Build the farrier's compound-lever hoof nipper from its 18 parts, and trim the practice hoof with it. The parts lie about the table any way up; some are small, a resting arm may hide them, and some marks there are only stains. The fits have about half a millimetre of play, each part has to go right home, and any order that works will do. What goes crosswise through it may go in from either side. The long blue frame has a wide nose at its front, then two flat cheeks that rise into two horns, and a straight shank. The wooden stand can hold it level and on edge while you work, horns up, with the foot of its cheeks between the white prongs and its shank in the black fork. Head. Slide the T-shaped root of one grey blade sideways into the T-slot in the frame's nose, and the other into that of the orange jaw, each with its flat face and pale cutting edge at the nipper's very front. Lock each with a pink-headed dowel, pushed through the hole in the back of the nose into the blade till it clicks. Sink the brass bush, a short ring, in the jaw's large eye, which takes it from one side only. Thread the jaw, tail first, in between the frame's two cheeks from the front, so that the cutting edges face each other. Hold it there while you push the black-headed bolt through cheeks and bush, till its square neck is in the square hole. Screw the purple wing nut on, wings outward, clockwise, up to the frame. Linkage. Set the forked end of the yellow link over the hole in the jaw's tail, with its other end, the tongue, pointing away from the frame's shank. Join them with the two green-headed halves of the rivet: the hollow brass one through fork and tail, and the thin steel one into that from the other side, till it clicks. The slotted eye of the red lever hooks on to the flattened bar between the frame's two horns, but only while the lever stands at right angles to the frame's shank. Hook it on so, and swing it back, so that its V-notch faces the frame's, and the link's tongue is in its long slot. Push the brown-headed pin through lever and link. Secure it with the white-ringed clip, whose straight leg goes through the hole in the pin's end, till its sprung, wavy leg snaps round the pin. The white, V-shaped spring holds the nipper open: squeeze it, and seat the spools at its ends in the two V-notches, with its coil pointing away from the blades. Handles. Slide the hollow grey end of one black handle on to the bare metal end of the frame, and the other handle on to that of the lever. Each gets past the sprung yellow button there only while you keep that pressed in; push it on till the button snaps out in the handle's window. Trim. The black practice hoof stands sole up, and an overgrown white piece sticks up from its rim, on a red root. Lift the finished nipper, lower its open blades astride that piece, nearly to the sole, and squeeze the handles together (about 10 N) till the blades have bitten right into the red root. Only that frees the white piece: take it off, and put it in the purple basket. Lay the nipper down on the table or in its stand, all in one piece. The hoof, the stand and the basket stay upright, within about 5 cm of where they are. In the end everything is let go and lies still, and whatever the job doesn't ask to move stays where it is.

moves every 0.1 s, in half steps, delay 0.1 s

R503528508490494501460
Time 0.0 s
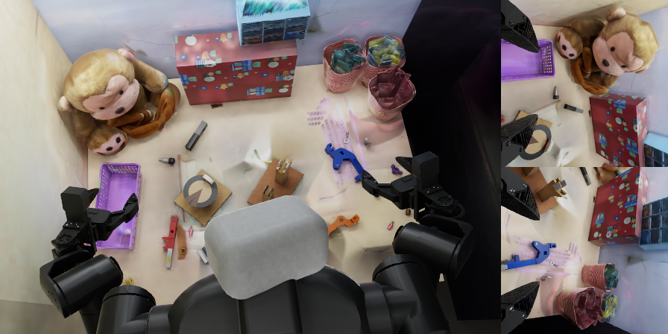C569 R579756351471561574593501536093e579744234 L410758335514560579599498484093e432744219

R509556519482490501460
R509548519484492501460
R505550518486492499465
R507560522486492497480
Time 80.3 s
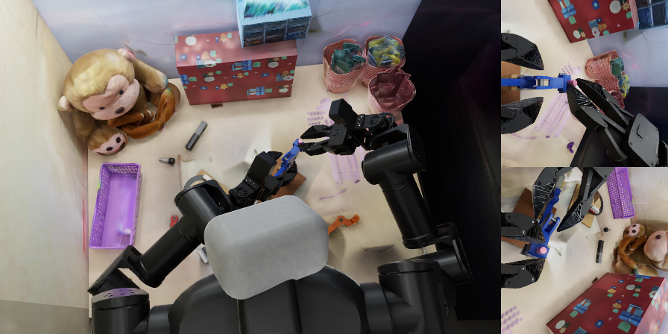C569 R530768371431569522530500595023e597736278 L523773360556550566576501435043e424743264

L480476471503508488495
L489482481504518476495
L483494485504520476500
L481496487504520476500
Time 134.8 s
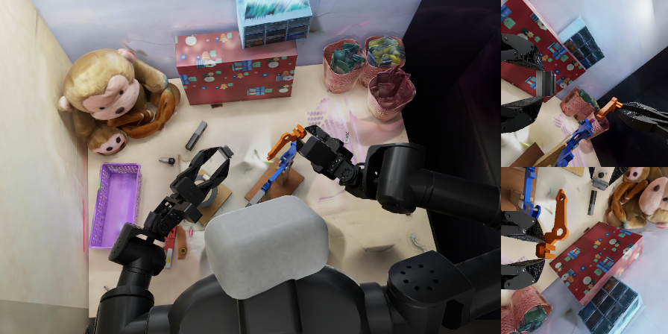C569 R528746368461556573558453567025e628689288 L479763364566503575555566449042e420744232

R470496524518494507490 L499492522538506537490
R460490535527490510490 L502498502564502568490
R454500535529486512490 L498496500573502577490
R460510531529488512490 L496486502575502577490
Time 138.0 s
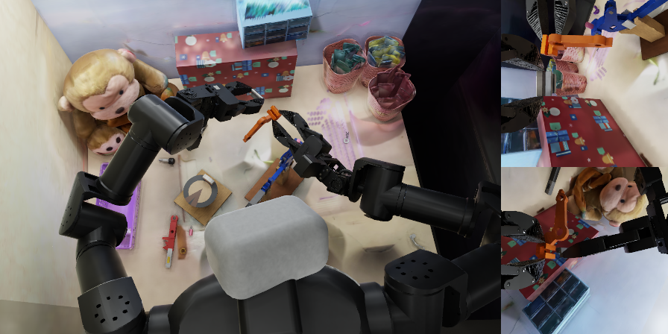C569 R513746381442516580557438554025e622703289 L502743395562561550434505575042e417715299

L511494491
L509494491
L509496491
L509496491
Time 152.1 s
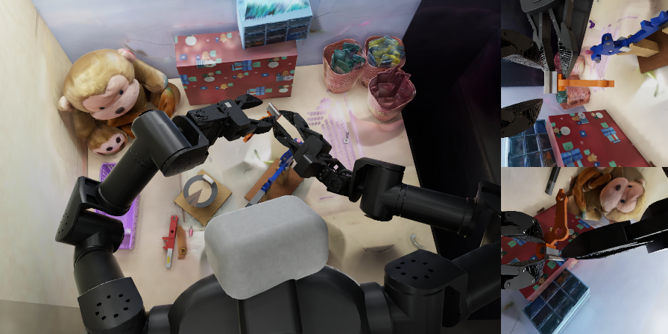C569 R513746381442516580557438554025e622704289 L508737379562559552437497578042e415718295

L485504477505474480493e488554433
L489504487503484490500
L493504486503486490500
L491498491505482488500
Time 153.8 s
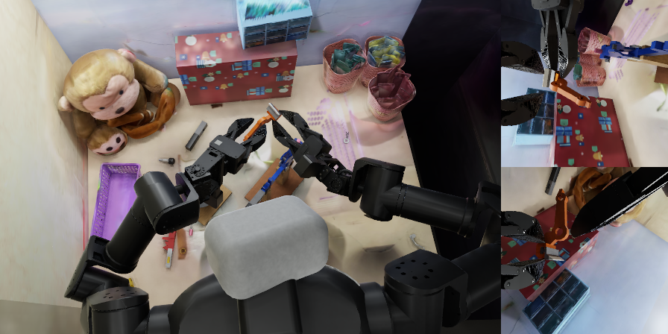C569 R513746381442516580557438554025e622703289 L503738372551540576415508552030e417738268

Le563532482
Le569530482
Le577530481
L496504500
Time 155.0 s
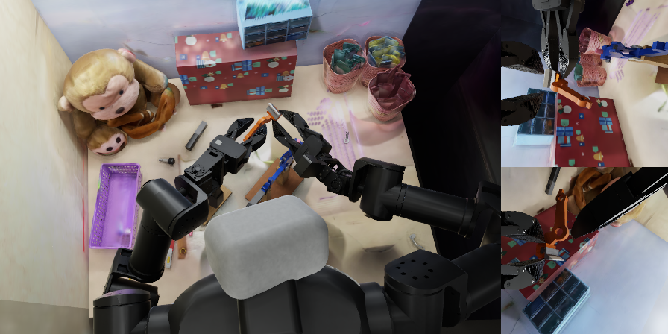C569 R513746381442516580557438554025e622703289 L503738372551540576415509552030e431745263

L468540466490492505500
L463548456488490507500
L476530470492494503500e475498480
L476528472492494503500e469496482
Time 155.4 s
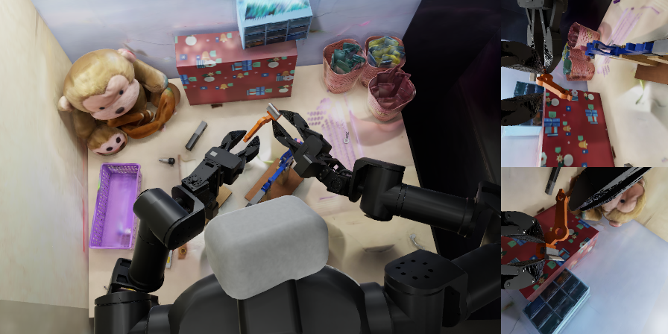C569 R513746381442516580557438554025e622703289 L498744366546546576412509547030e431747258

L458542469490492507500
L459550457486492507500
L474530474492494505500
L476528474492492503500e473494478
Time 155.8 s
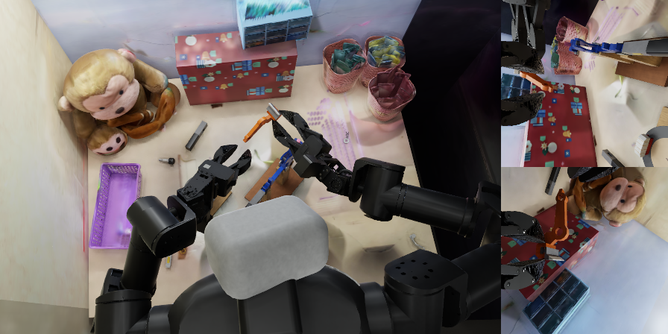C569 R513746381442516580557438554025e622703289 L491752359540554574410509542030e428747252

L466538464490490505500e466492472
L455554455485490509500
L474532472492494503500
L476528474492494503500e475492478
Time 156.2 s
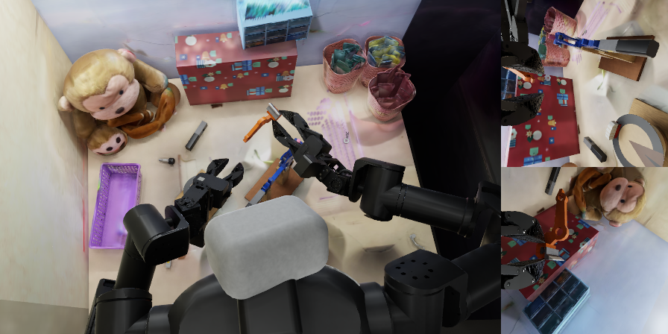C569 R513746381442516580557438554025e622703289 L485759352534560572407509536030e424746246

L466538464490492505500e470490472
L457552457485492509500
L474532472492494505500
L474528474492494503500e477490476
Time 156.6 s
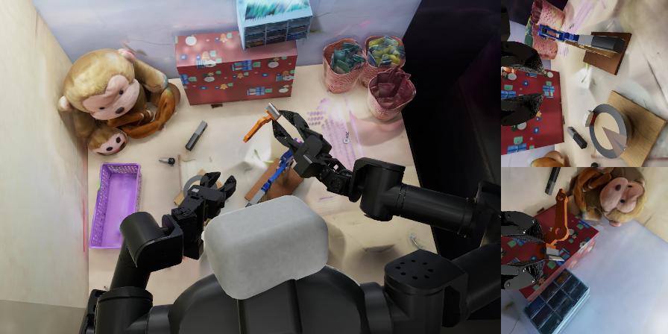C569 R513746381442516580557438554025e622703289 L479766346528566569405508531030e420745241

L466538464490492505500e470486470
L455552455486490507500
L474532470490494503500
L474530472492494505500
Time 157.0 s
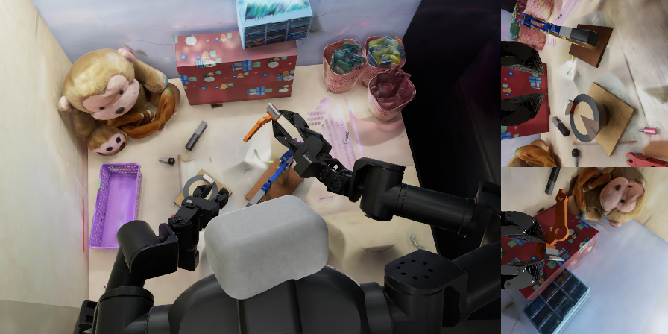C569 R513746381442516580557438554025e622703289 L473774339522572566403507525030e417743235

L466538466490492507500e478484473
L459550455486490507500e472480464
L474534470492494503500
L474534470492494503500
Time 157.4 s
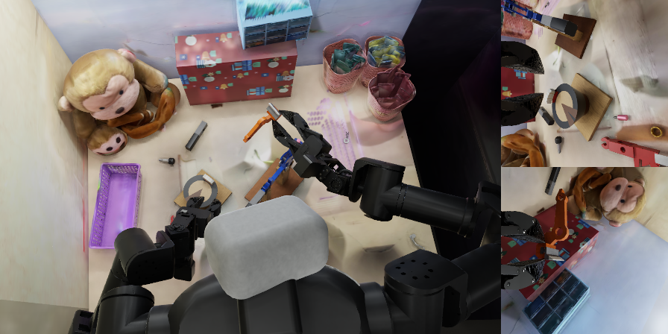C569 R513746381442516580557438554025e622703289 L467780333516577561402505519030e414741230

L464540464488492505500
L457548455486490507500
L472532472492494505500
L474532470492494505500
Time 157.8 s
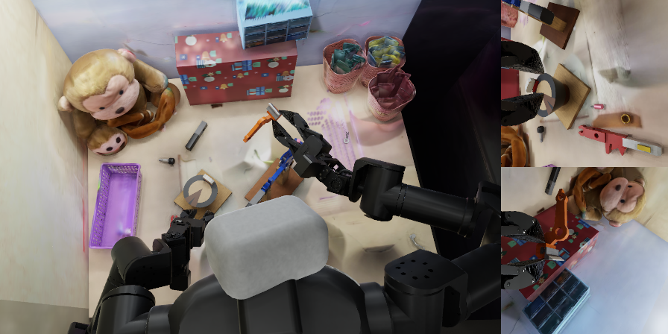C569 R513746381442516580557438554025e622703289 L461788326511582556401503514030e413739224

L464540464488490505500
L461546457486490507500
L474532472492494505500e491490483
L479526477494496504500e491490487
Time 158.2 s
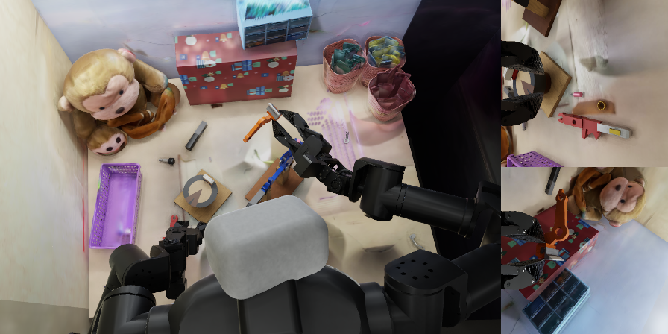C569 R513746381442516580557438554025e622703289 L455795319505586551400500508030e413737220

L477526476492496503500
L479524477492494503500
L481520483496496504500
L487518485496496502500
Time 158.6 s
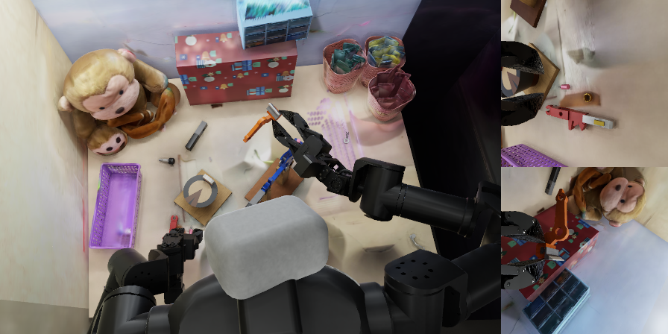C569 R513746381442516580557438554025e622703289 L451799315501588547400498505030e412736217

L489514487
L491510491496498502500
L491510491
L490510493
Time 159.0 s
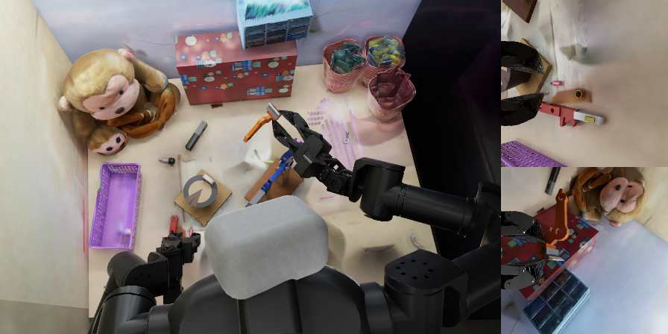C569 R513746381442516580557438554025e622703289 L449801313500589545400498504030e412735216

L490508493498498502500
L491510491
L494506496
L498504498
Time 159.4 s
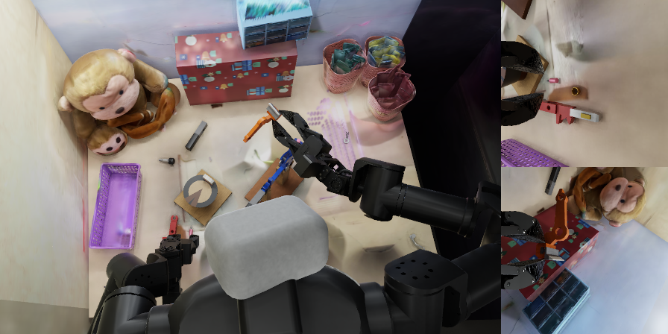C569 R513746381442516580557438554025e622703289 L448803312499590544400497503030e412735215

hold
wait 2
L504520506504498502500
L507534510508498503500
L518538501506500498500
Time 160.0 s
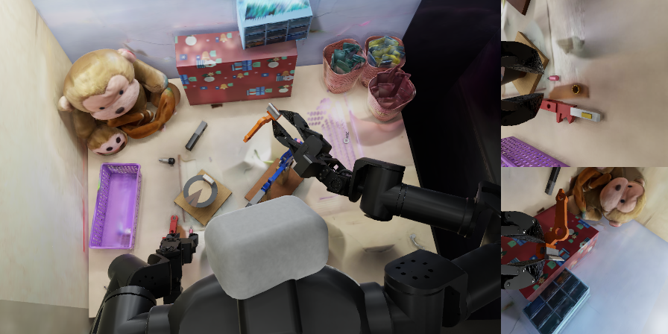C569 R513746381442516580557438554025e622703289 L448805313497588547400496501030e412735215

L510532501
L504526504
L499520510
L501514510
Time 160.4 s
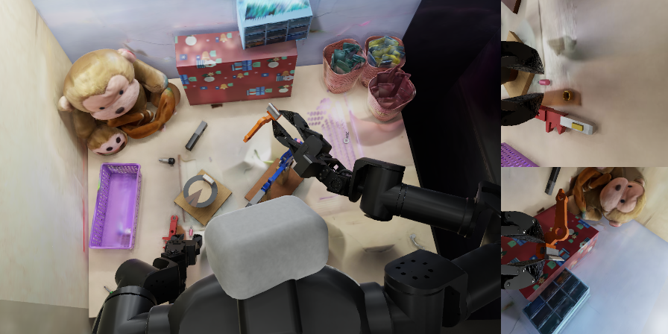C569 R513746381442516580557438554025e622703289 L449811314497588548400496501030e412735214

L501512508
L502510506
L502510506
L504510506
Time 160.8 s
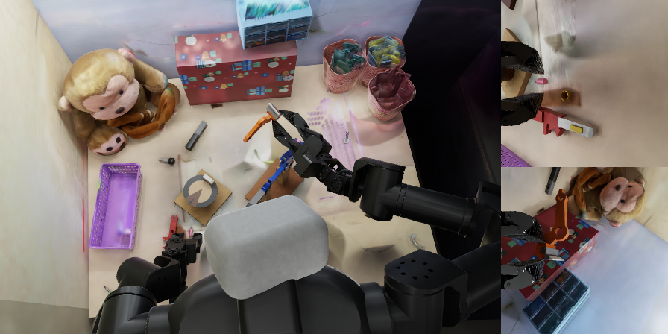C569 R513746381442516580557438554025e622703289 L449813316497588548400496502030e412735216

L503510508
L502506506
L502502502500500500470
L502500500500500500470
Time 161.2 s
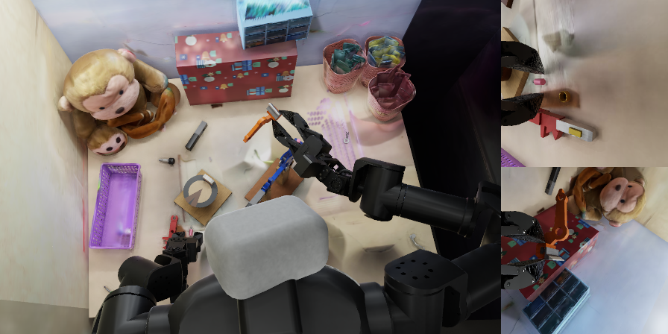C569 R513746381442516580557438554025e622703289 L449815316497588548400496502025e413736217

L502500500500500500479
L502500502500500500490
L502500502500500500490
L500500500500500500490
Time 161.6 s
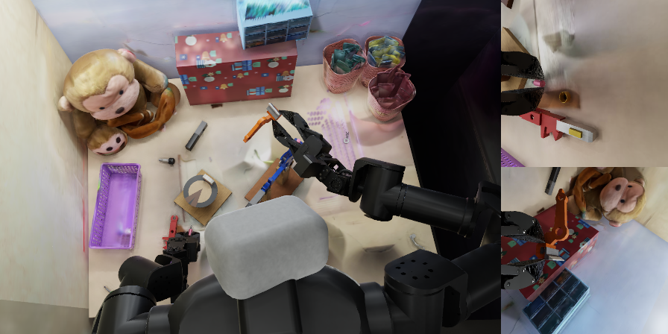C569 R513746381442516580557438554025e622703289 L449815317497588548400496501011e413736217

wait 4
R485492485491496511490 L500480500
R468482472485492521490 L500460500
R454474461482490523490 L503438508508496495490
R451474457483490521490 L505428514513490489490
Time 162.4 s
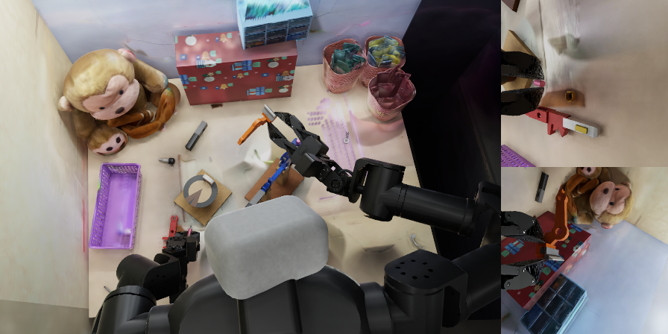C569 R509743377438516577561448560025e622704289 L449810317498587549400497501011e413736216

R453472459487490519490 L505434510511488489490
R453472457487492517490 L505442516515488489490
R449474455485492517490 L509448519519488487490
R445470452487492517490 L511452515519488487490
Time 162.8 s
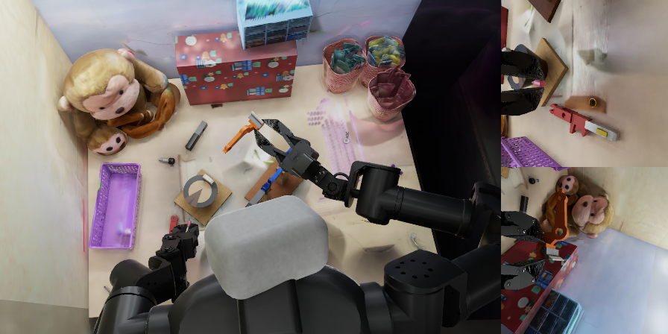C569 R500738369431515571563463568025e621704289 L451797320500582557400505494011e414734211

R468480472493494512490 L508472507510494493490
R466480472491494511490e492518495 L509470509512496493490
R456478463487494515490e488524497 L511458519521494491490
R445468450487490519490 L515450519523492489490
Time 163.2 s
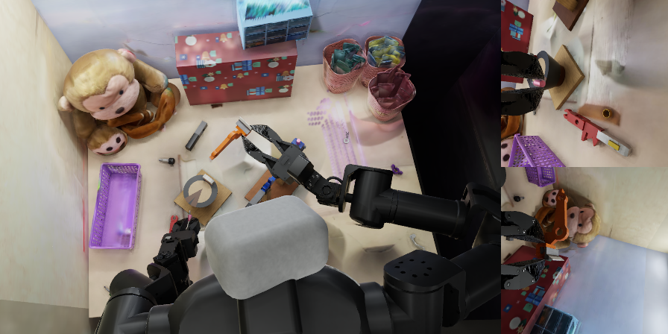C569 R492733362427513567563474573025e620707290 L452790323502575566401512489011e415731205

R468482470491494511490 L514472507511496491490
R468482472491494511490 L513470509514498493490
R456476461487492517490 L513456519522498493490
R451470455485492519490 L521454515523500491490
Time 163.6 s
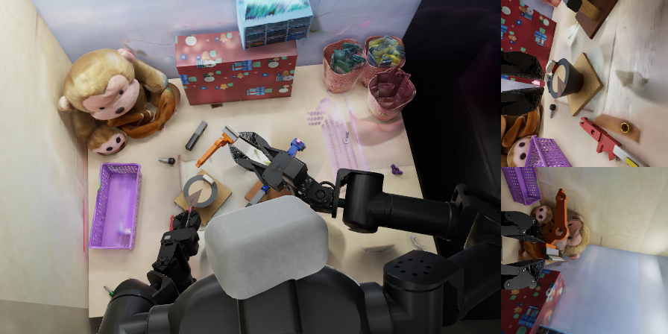C569 R484729355423511563561486578025e617711291 L454782326504565576402519488011e417729201

R454474461483490521490 L521448519527502492490
R454474461482488525490 L522440525533504490490
R471486476489494517490e485528491 L517464513520502493490
R491500491494498506490e493516490 L515468513520504497490
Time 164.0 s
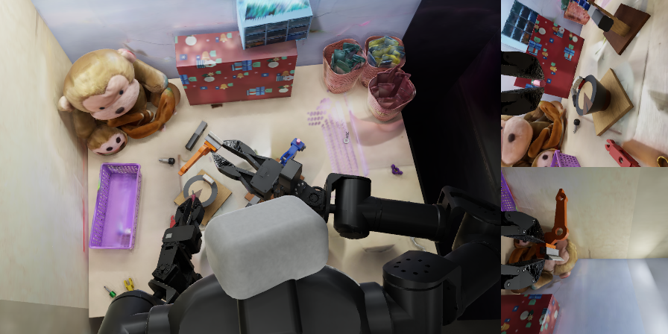C569 R475723347417505556556504582025e613715291 L458770331508548587404526494011e417726197

L518448525530508496490
L522442525534512494490
L520446525534512496490
L518450525534514498490
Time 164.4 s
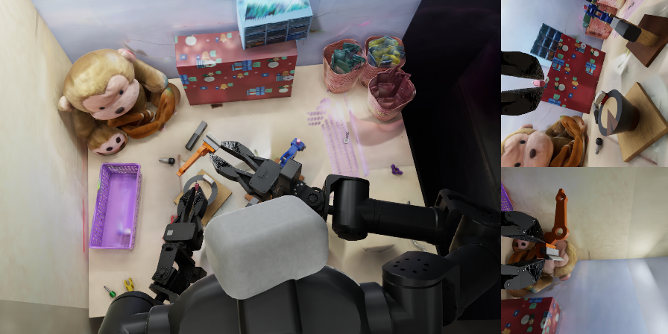C569 R474723347417505556556506583025e613717290 L462759336515528595405529507011e418725196

L518450525534516500490
L516454525532518500490
L516456525532518500490
L512458525534518502490
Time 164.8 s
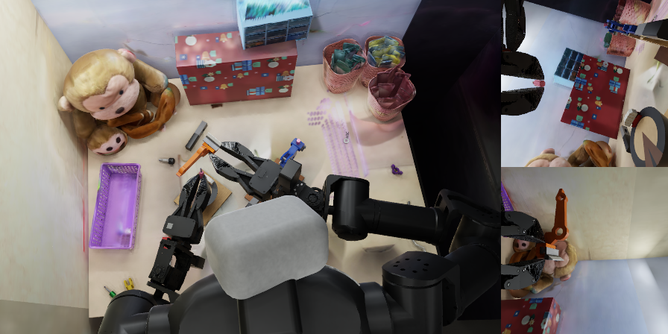C569 R474723347417505556556506583025e613717290 L466748341527504596407526525011e417728200

L515460523534518502490
L513462523532518502490
L511466523532518502490
L503480516520512501490
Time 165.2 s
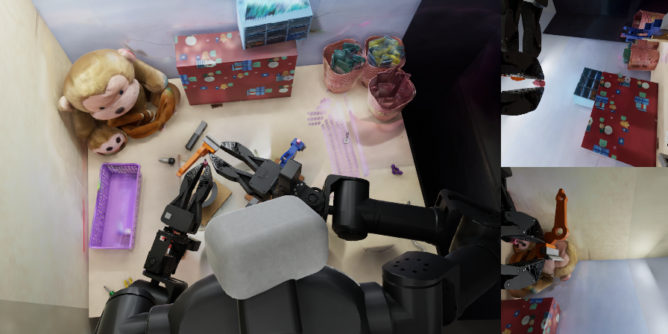C569 R474723347417505556556506583025e613717290 L469739345540481590411516543011e417734208

L503484514518510501490
L509478511522514503490
L505484512520512503490
L505486510522514501490
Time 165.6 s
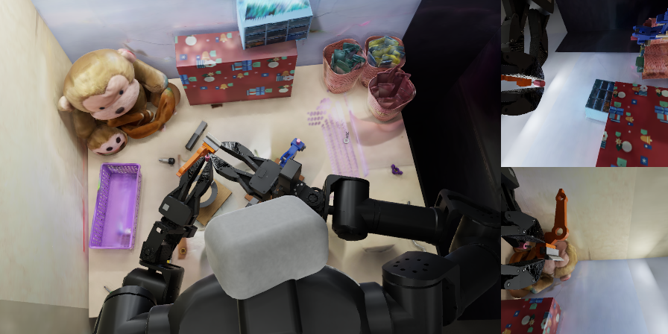C569 R474723347417505556556506583025e613717290 L471735347549470582416508553011e417738216

L507488508524516502490
L503494510518510503490
L499494508508504501490
L500490504
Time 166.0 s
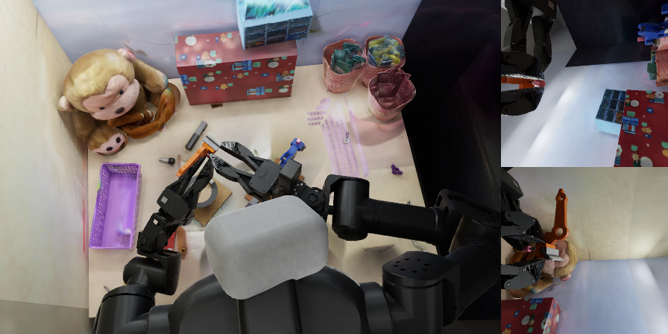C569 R474723347417505556556506583025e613717290 L472733348556460572421499561011e418741224

L502486500
L502486500
L500488500
L500494500
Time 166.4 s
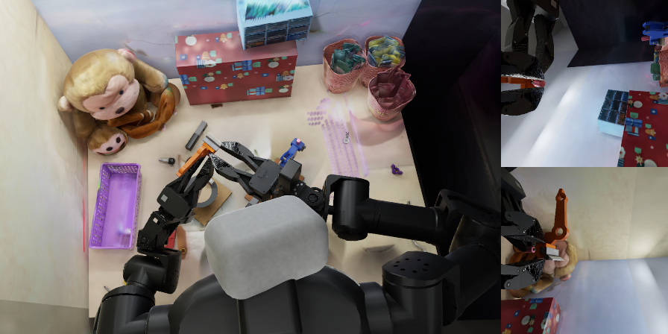C569 R474723347417505556556506583025e613717290 L473731348556459572421499561011e418741224

hold
hold
hold
L502500502502500502490
L506500504
